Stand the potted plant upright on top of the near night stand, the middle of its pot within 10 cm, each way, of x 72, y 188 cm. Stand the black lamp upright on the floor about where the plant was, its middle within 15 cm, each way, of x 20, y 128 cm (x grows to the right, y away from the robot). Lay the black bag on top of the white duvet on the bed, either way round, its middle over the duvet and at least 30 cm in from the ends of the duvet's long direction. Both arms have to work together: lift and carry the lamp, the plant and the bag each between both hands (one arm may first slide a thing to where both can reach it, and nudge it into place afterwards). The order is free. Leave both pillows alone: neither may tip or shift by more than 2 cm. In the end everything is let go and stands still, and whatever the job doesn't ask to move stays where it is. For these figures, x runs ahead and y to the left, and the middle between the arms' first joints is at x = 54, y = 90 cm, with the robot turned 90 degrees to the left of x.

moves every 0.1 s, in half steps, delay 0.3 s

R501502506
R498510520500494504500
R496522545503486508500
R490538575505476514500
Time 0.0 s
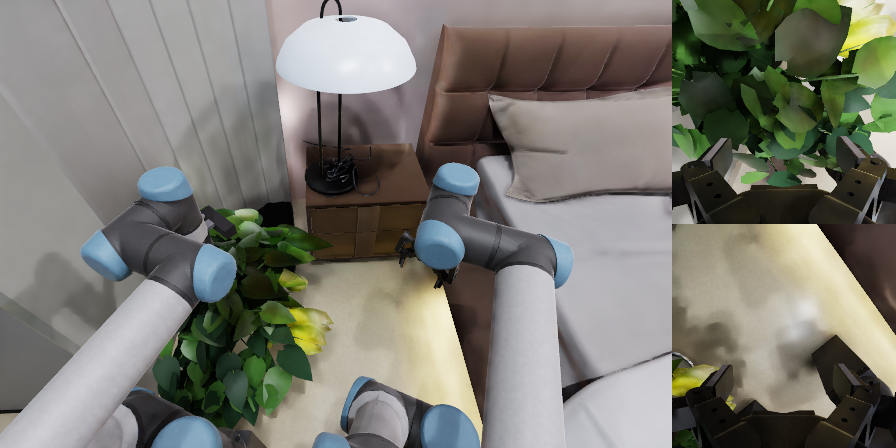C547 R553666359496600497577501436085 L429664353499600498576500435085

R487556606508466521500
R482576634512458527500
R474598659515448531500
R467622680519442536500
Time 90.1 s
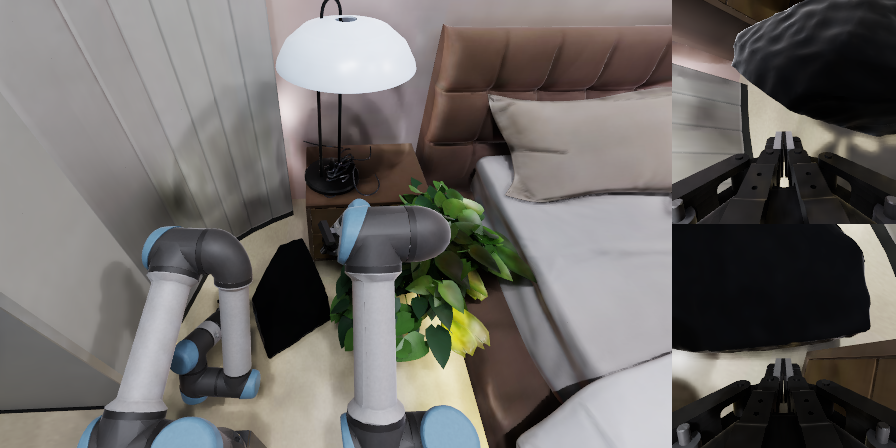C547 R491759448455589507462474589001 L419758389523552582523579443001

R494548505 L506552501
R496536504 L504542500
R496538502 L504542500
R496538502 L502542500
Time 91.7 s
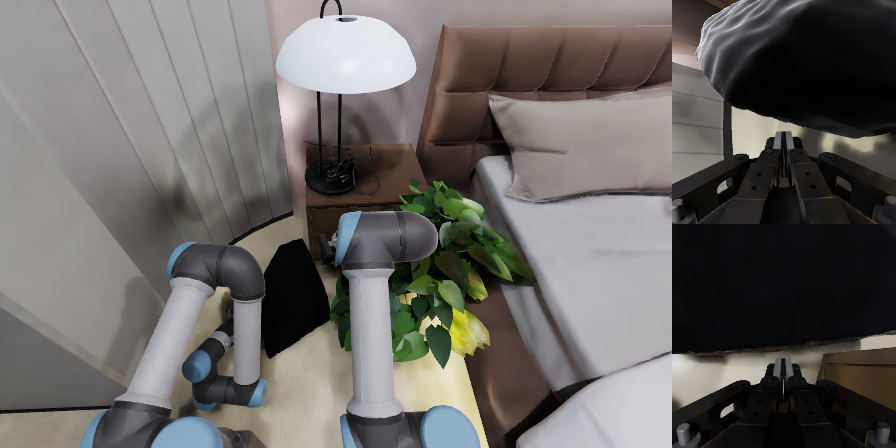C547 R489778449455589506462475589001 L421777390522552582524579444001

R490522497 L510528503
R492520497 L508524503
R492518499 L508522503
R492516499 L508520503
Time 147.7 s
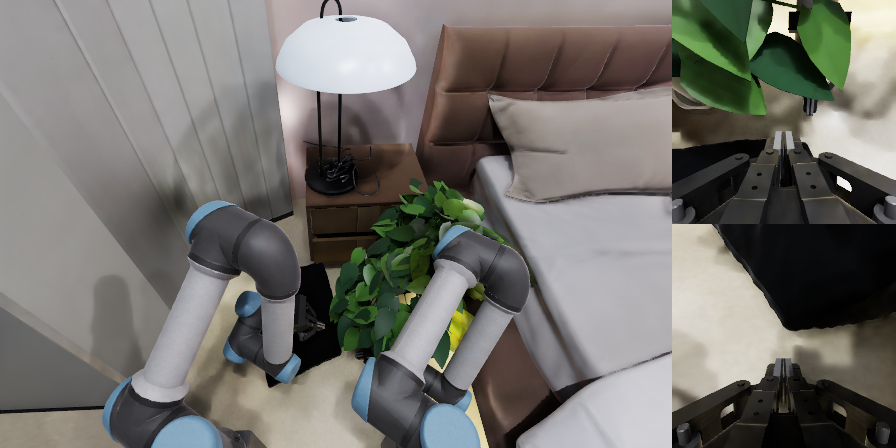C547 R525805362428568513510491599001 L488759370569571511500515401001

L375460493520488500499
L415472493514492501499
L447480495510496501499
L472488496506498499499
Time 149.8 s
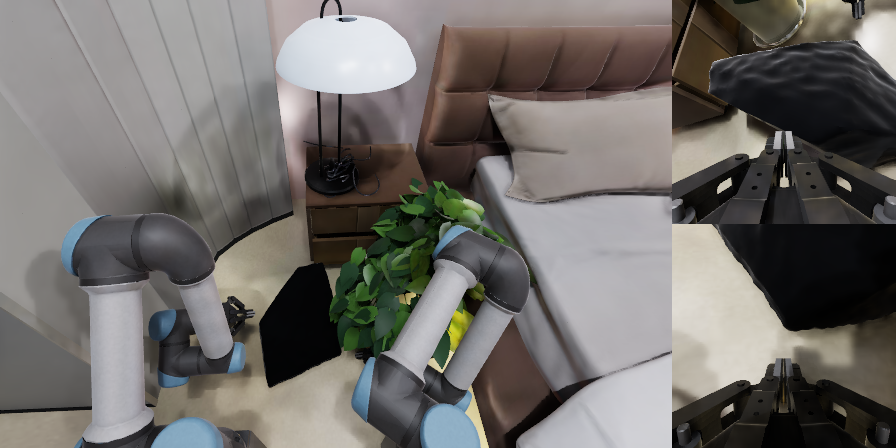C547 R525805362428568513510491599001 L426751378558566548506556417001

L443510495511498511499
L472508496505500506499
L488508499
L494506499
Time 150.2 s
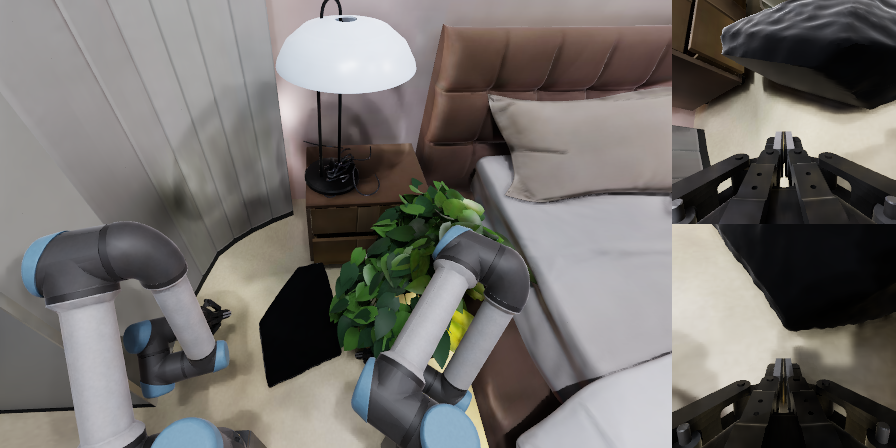C547 R525805362428568513510491599001 L411752378551565557501565424001

L498506500
L500506500
L500506500
L502504500
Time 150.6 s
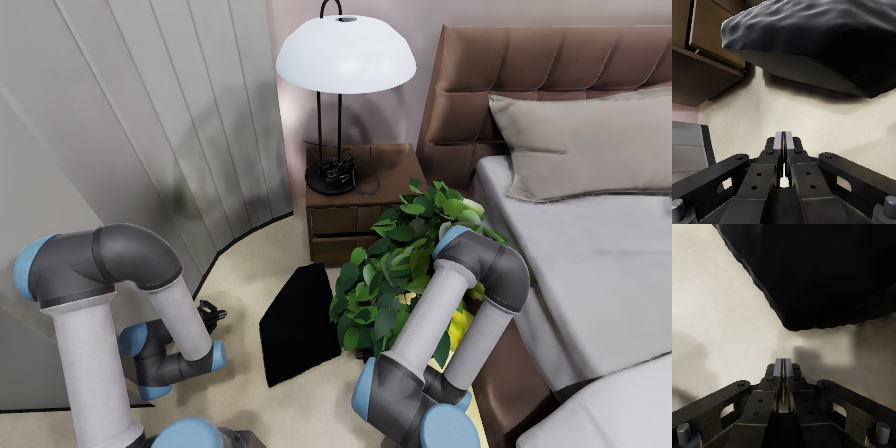C547 R525805362428568513510491599001 L408753377549565558499567426001

hold
hold
hold
R497500512
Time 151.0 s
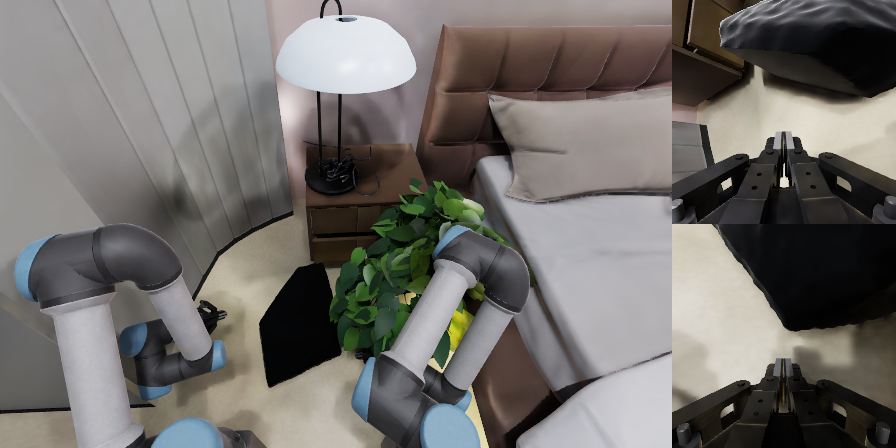C547 R525805362428568513510491599001 L408753377549565557499566425001

R492500523
R489500535
R491500533
R489498539
R490498541
R488498545500502500499
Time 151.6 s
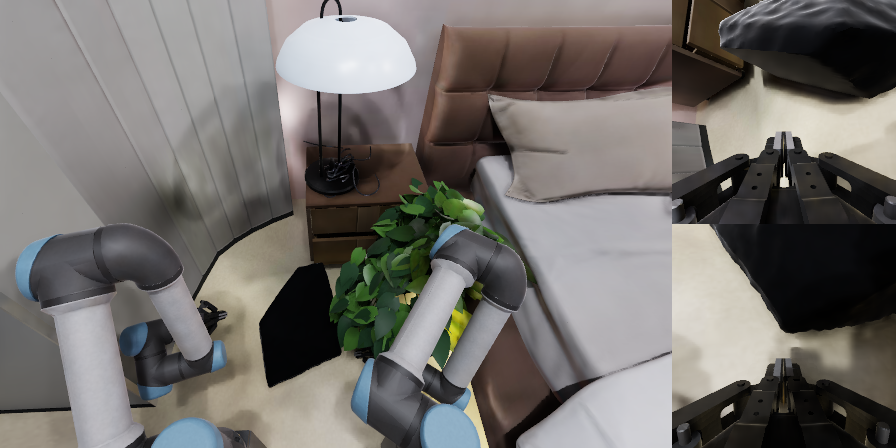C547 R524805364428568513510491599001 L409753377550565557499566425001

R488498543
R486498545
R484496546
R482496548
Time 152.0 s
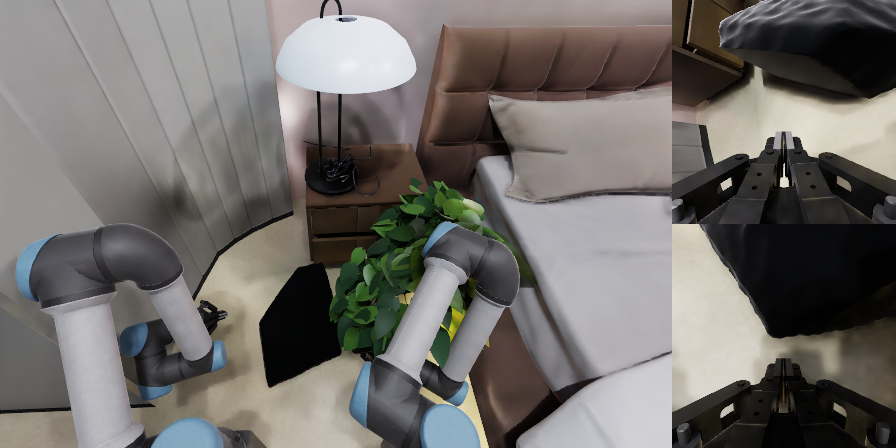C547 R522805368428568513510492599001 L409753377549565557499566425001

R484496544
R477496532
R470496519
R463498509
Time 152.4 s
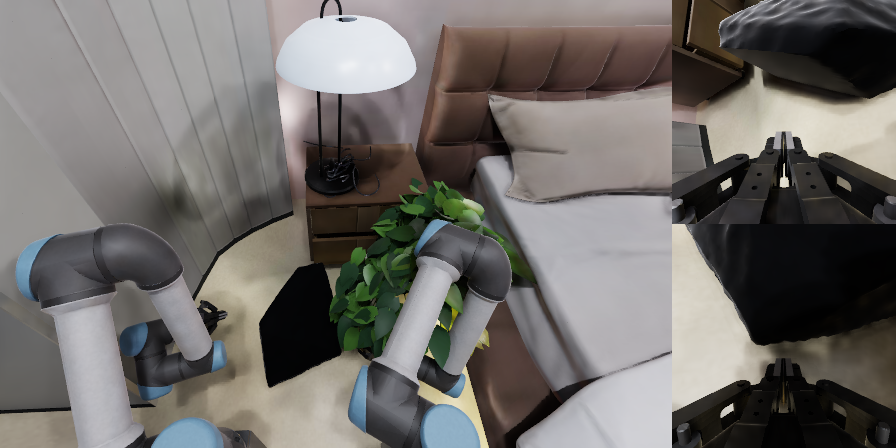C547 R520805373428568513510492599001 L409753377549565557499566425001

R464498503
R461498495
R461500489
R459500486
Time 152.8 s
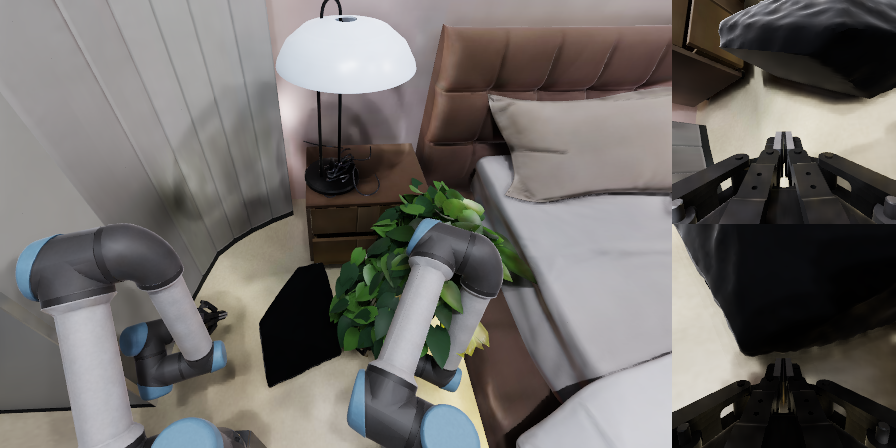C547 R516805375428568513510492599001 L409753377549565557499566425001

R460500483
R460500481
R458500480
R456500478
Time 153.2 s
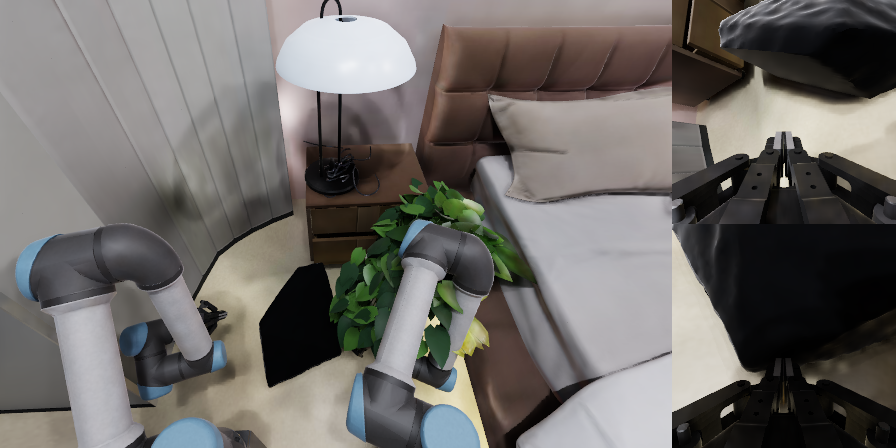C547 R512805375428568513510491599001 L409753377549565557499566425001

R460500477
R458500478
R458500476
R456500476
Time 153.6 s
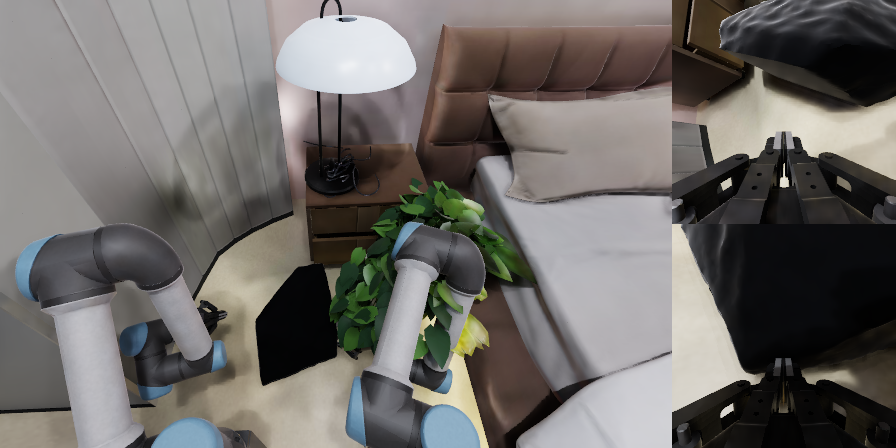C547 R507805372428568514511491599001 L409753377549565557499566425001

R460500477
R462492481
R465484485
R488472499
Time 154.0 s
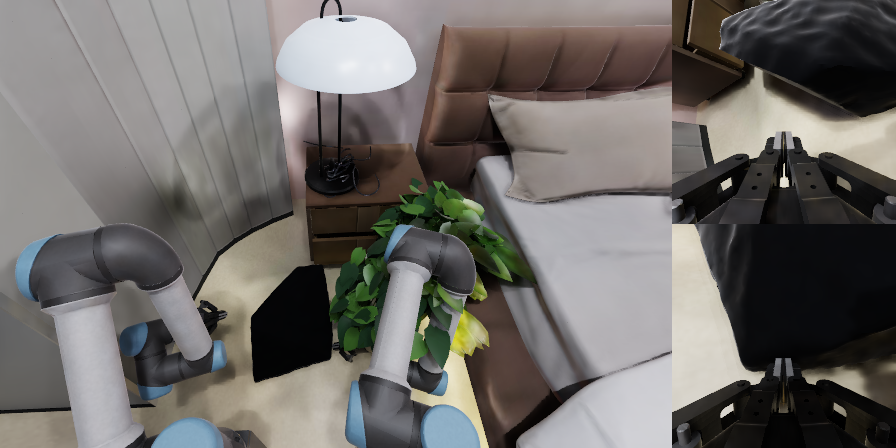C547 R502805370428568514511491599001 L409753377549565557499566425001

R511462513
R530456525
R541454533
R536464527
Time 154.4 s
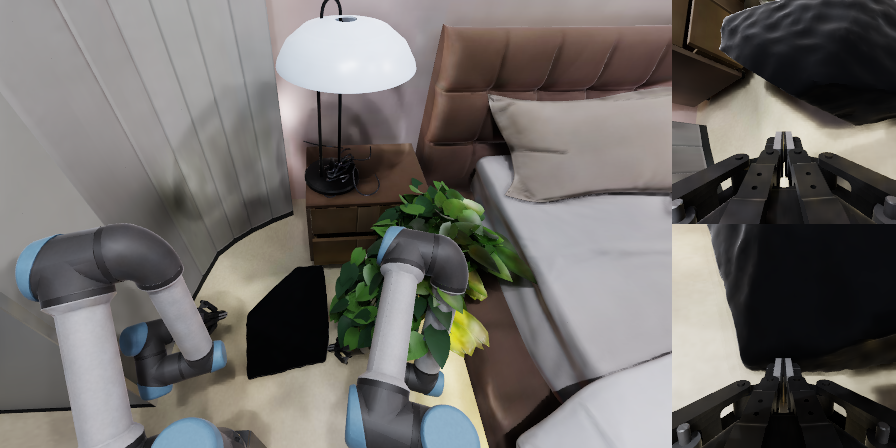C547 R499803369428568513510492599001 L409753377549565557499566425001

R526474520
R517484513
R511490507
R506494505
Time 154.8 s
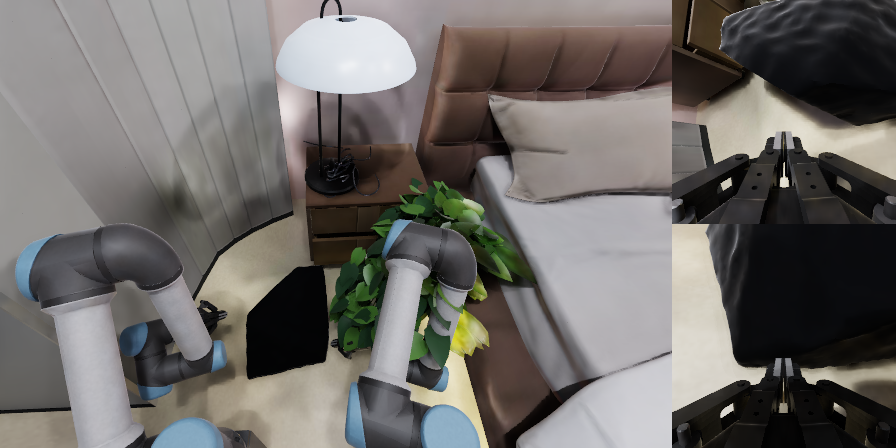C547 R502799371428568513510492599001 L409753377549565557499566425001

R504496504
R504496504
hold
hold
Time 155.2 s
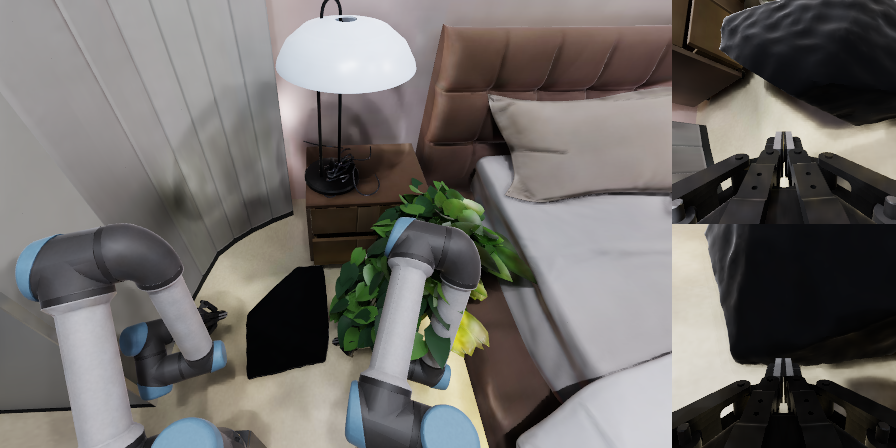C547 R503798372428568513510492599001 L409753377549565557499566425001

hold
hold
hold
hold
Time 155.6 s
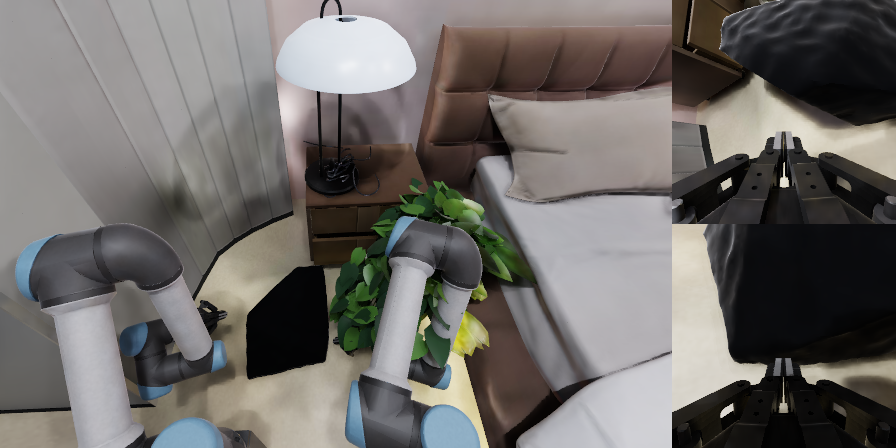C547 R504797373428568514511491599001 L409753377549565557499566425001

R501500506508502499499 L502504500
R503498514516500497499 L504508498
R504496522528500496499 L506514497500498500499
R506494528536500493499 L510520497
R507492532540498493499 L512524497500496500499
R507492534543498492499 L514526497
R509492535543498492499 L514526497
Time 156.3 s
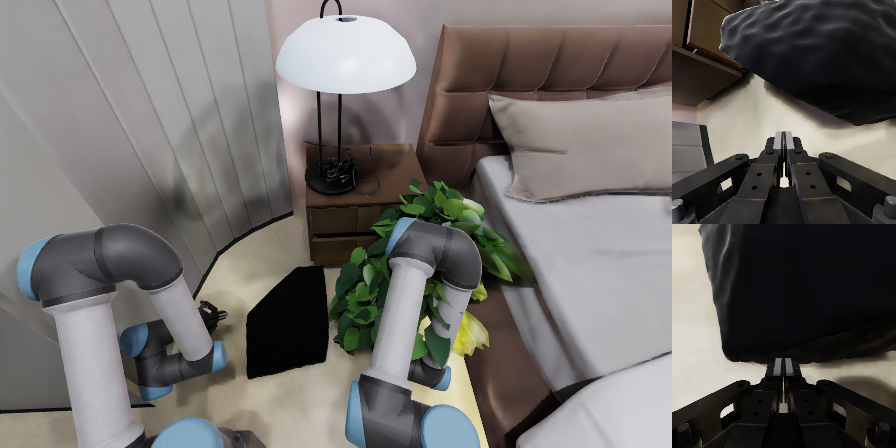C547 R505797375429568519511484598001 L409754377549565558500567425001

R509492537545498492499 L514526497500496502499
R509492537545498490499 L514526497
R509490537545498490499 L514528497
R507490538547496490499 L514528495500496502499
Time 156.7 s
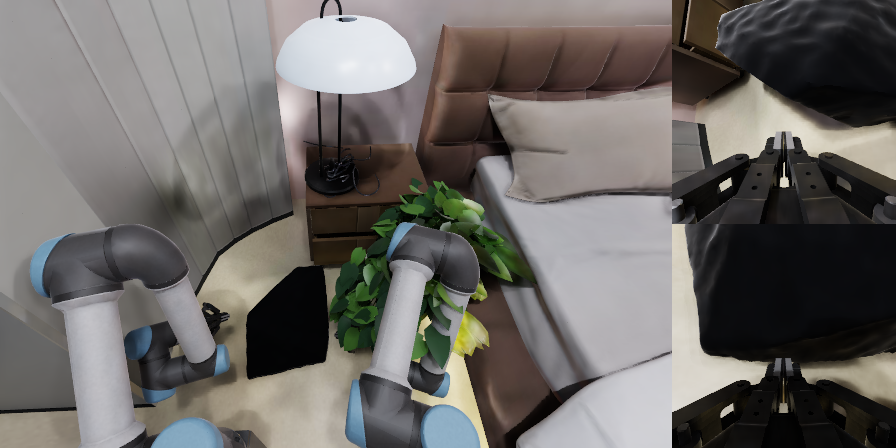C547 R506795379431566531509466594001 L410757377548565559501567426001

R507490540547496490499 L514530495
R507490540547496492499 L514530495
R508490541545496492499 L514532495498496500499
R506490544545498492499 L514534497
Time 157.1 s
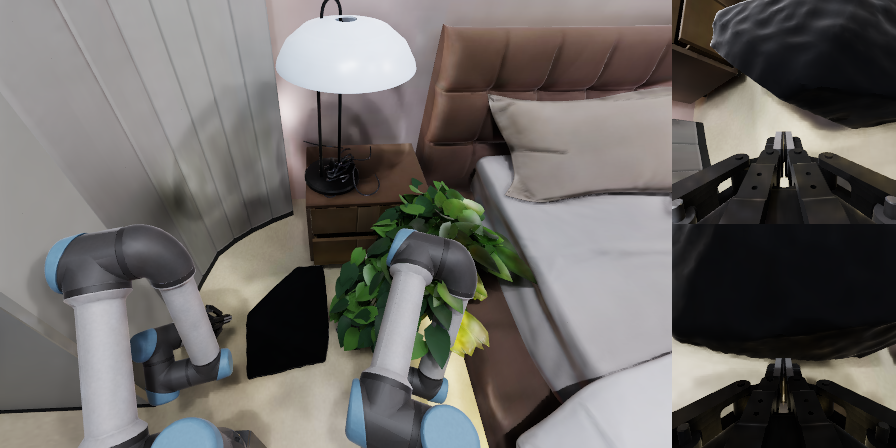C547 R507794383434563541507450587001 L411759377547565559501567426001

R506490544545498492499 L516538497498496500499
R503494534536498493499 L512530497
R501494534532498493499 L512534497
R497492534528498494499 L512536497
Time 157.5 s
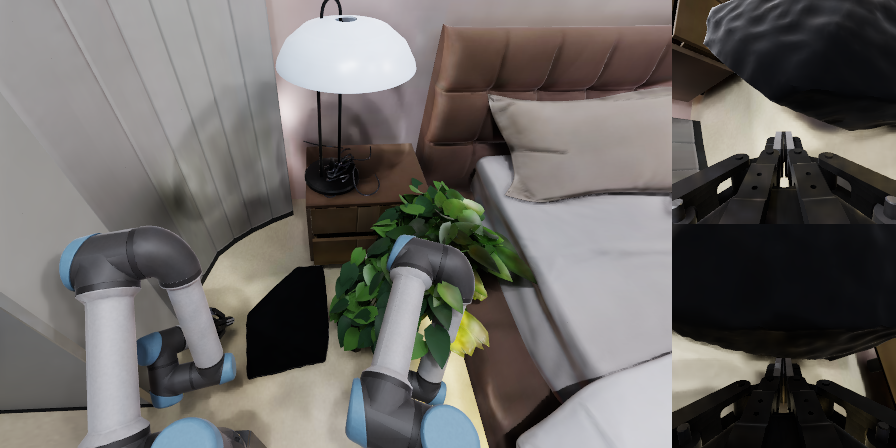C547 R508792389435556551503434575001 L413763376546565560502567426001

R495492539528498494499 L512542497500498502499
R495494531522498496499 L510534497
R491494531518498496499 L510538497
R487496531512498499499 L510540497
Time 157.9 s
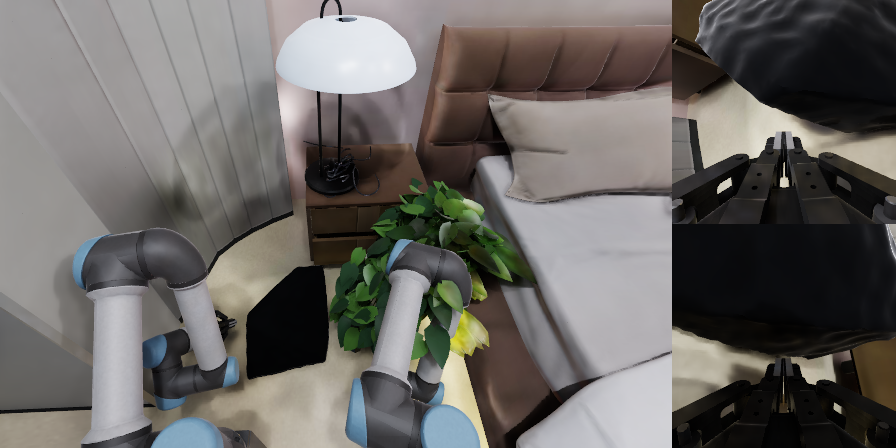C547 R508791394437549559500423564001 L414767376545566560503567426001

R483494534510498499499 L510544497
R483494534508500499499 L510546499
R483494534508500499499 L510544499
R483492532506500499499 L510542499
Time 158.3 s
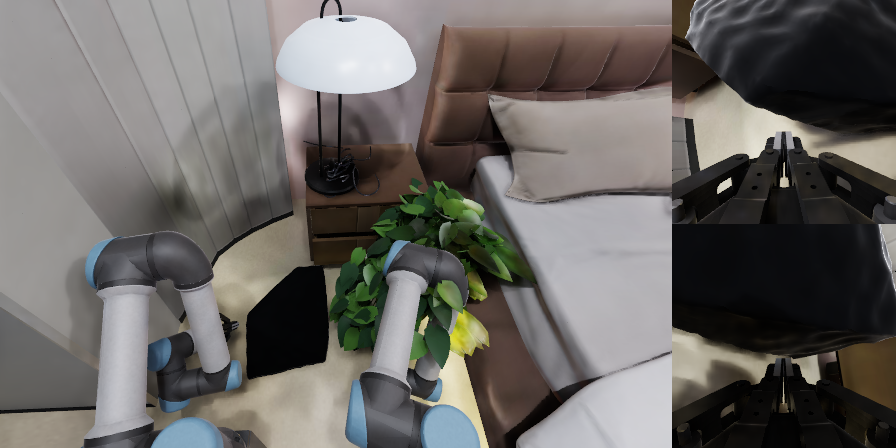C547 R508790398437546562499419559001 L415770376545566561503567426001

R483492530 L512540499
R482494528 L512536499
R482494526 L512534499
R482494524 L510532499
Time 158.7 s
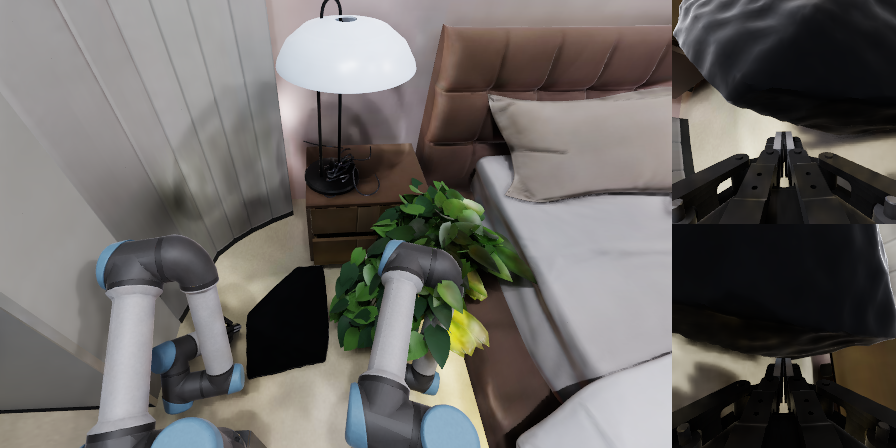C547 R506789401437545564499418557001 L416775376544566561503567426001

R482494522 L510528497
R484496519 L510526497
R485496517 L508524497
R487496515 L508520497
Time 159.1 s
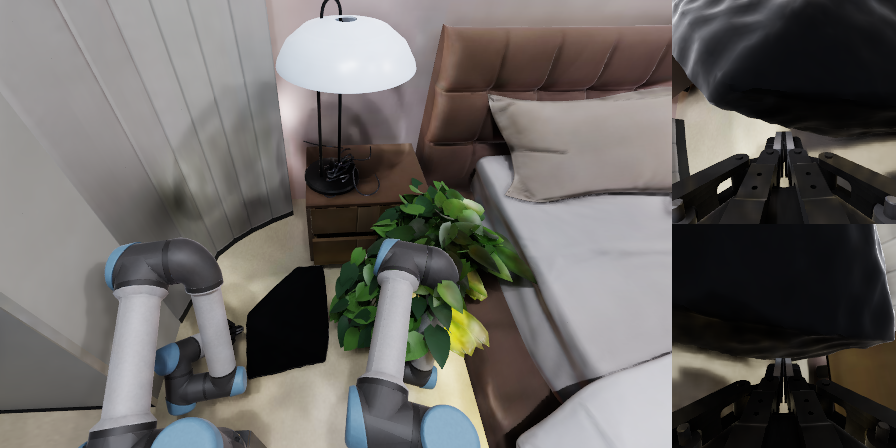C547 R504789404437544564498417556001 L417779376544566561503567426001

R487498511 L510516499
R487498507 L510512499
R486498505 L512510499
R486498503 L512508499
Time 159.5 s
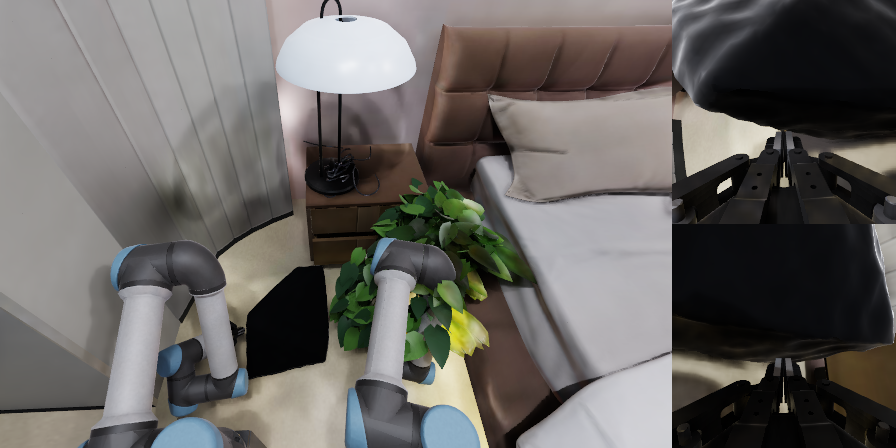C547 R502788406437544564498417556001 L418782376544566561503567426001

R486498503 L512506499
R486498503 L512506499
R486498503 L512506499
R488498503 L510506497
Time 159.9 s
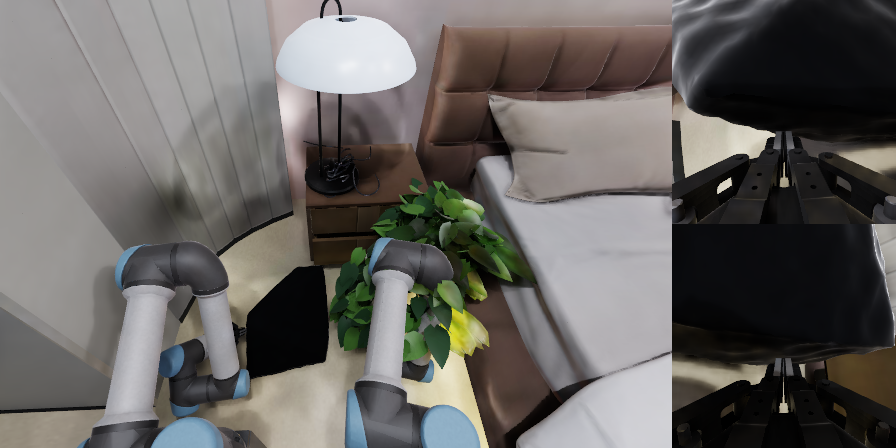C547 R501788407437544564499417556001 L419783376544566561503567426001

R488498503 L510506497
R488498503 L510506497
R488498503 L510506497
R488498503 L512506497
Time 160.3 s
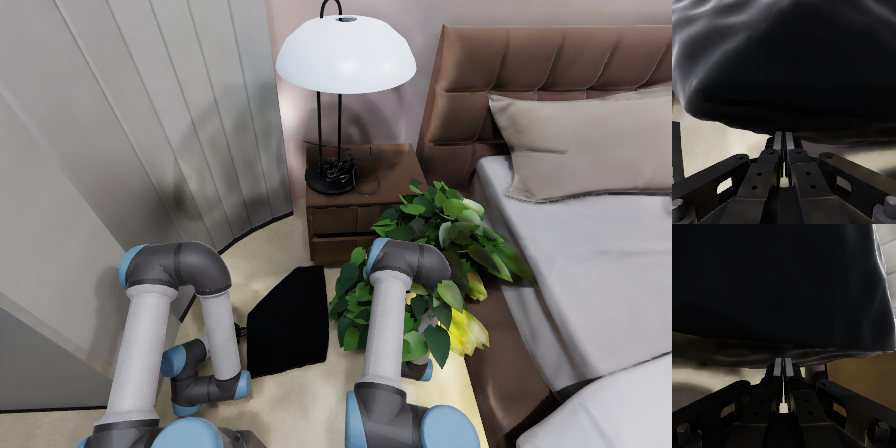C547 R500788407437544564499417556001 L420783376544566561503567426001

R488498503 L512506497
R488498503 L512506497
R488498503 L512506497
R488498501 L512506497
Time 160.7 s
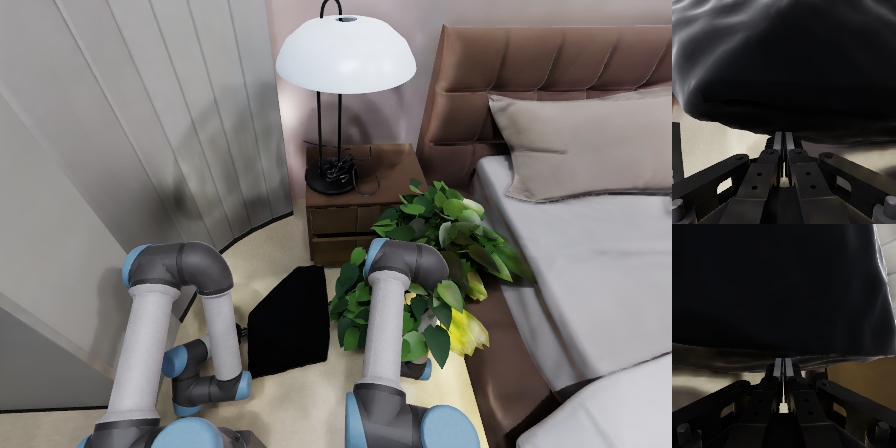C547 R499788407437544564499417556001 L421783376544566561503567426001

R488498499 L510506497
R488498499 L510504497
R488498497 L508504497
R488496497 L508504497
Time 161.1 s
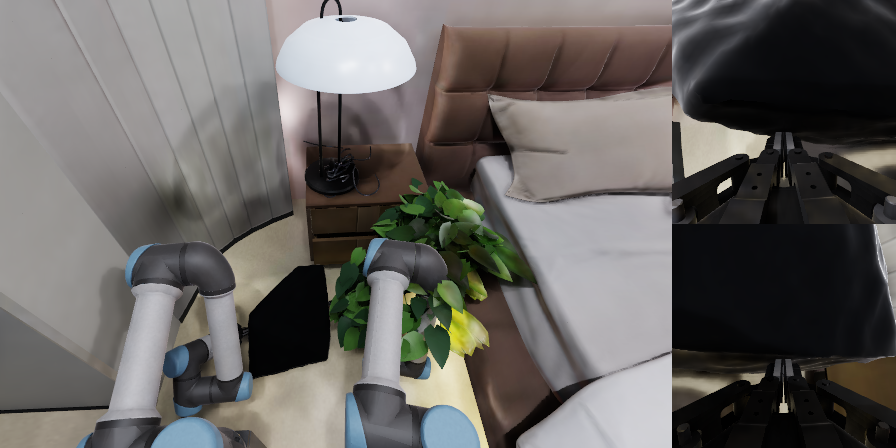C547 R499788408438545564499417556001 L422783376544566561503567426001

R488496495 L508504495
R488496495 L508504495
R488498495 L508504495
R488498495 L508504495
R488484495 L510492497
R486472495 L510478497
R486456495 L510464497
R485446493 L510450497
R485444493 L510446499
R483444493 L510444499
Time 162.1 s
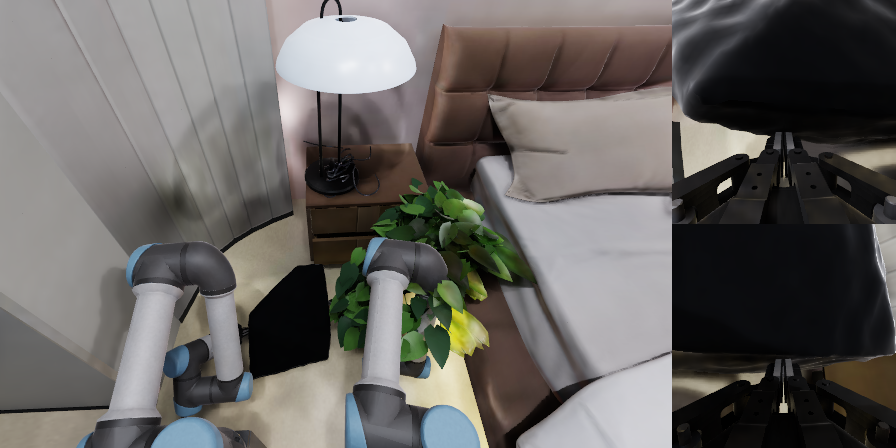C547 R499786408438544565499417556001 L422782376544566561503567426001

R485458491 L510458501
R485470491 L510470501
R485482491 L510482501
R485490491 L510488501
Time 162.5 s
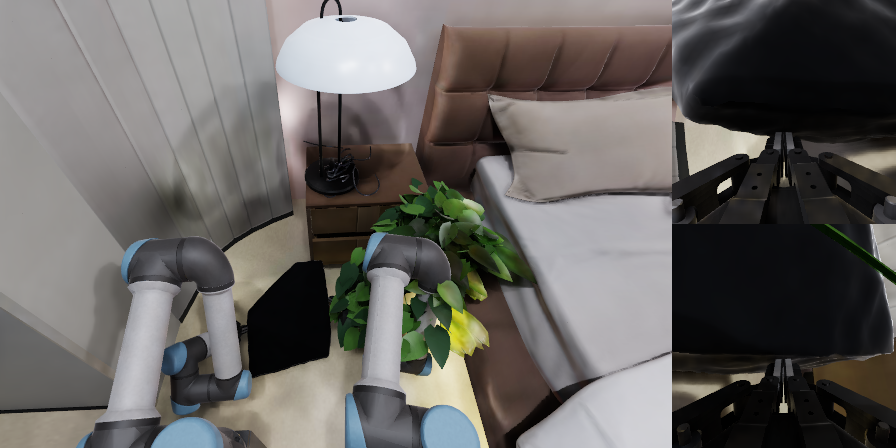C547 R499780409438544565499417556001 L422776376544566561503567425001

R485494491 L510492501
R485496491 L508494501
R485498491 L508496501
R485498491 L508496501
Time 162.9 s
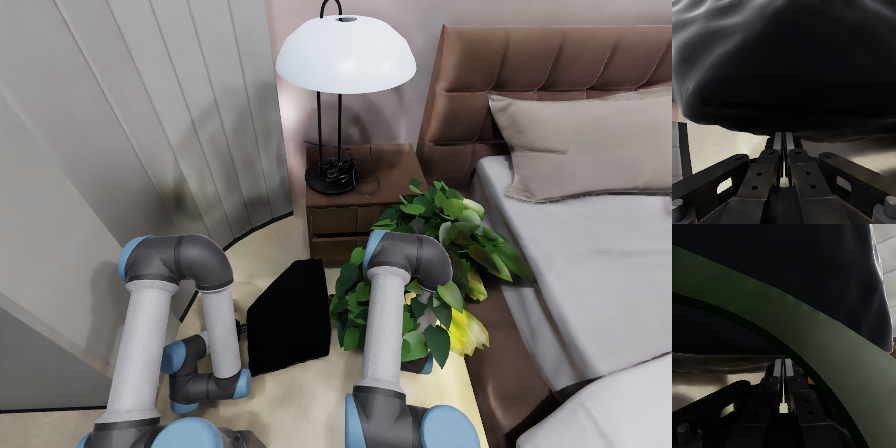C547 R499778409438544565499417555001 L422774376543566561503566425001

R487482491 L512480503
R489466491 L514464505
R491446491 L517444507
R493432491 L521430508502504498499
R495422490500498502499 L523420510502506498499
R497416490 L523414510502506498499
R497414490 L523410510502508498499
